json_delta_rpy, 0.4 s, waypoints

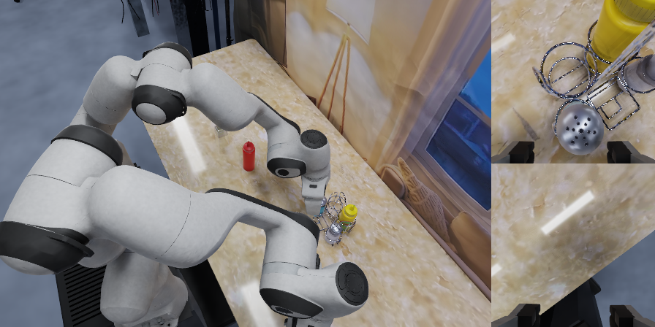R 285 -450 235, -20 17 -96, -64 -76 0, 52. L 567 -166 101, 14 -13 -98, -63 -78 1, 54. Camera 117 -565 1082, 25 52 -82, 90 -44 -1

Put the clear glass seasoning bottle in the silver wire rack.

{"right": {"grip": 0.67}, "left": {"position": {"x": -68.1, "y": 138.0, "z": 54.5}, "rotation": {"roll": 0.2, "pitch": -0.3, "yaw": 13.4}, "grip": 0.68}}
